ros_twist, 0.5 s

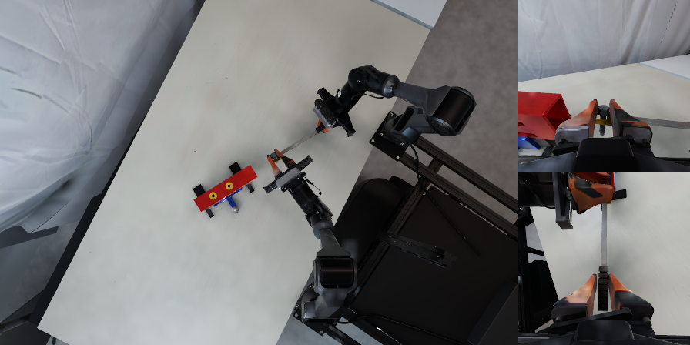R 215 -198 101, 12 57 -82, 82 -51 -24, 16. L 309 -50 111, 86 -46 -24, -47 -88 0, 18. Camera 297 66 1469, 2 -4 -100, -90 -44 0

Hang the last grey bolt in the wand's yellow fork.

right_twist: {linear: {x: 0.001, y: -0.001, z: 0.000}, angular: {x: 0.00, y: 0.00, z: 0.00}}
right_gripper: {position: 0.000}
left_twist: {linear: {x: 0.001, y: -0.001, z: 0.001}, angular: {x: -0.01, y: 0.00, z: 0.01}}
left_gripper: {position: 0.036}
